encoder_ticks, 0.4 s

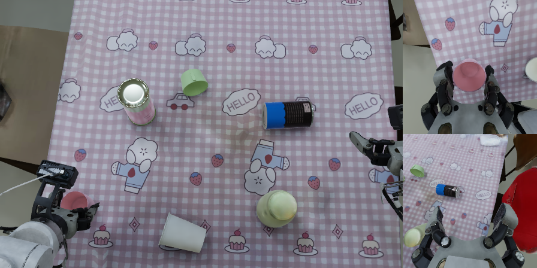R joints -97 -44 103 -118 -44 -3 48, 461 -350 210, 80 19 -56, 25 -97 3, 120. L joints 111 -82 -93 -127 79 -9 -69, 304 260 68, 48 -9 -87, -18 -98 0, 66. Camera 225 -11 924, 28 1 -96, 4 -100 0
945,1546,3218,703,1553,2014,2593,120,3307,1113,990,601,2942,1951,1265,66

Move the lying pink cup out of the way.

945,1546,3218,703,1553,2014,2593,120,3159,1121,992,684,2923,1951,1205,60
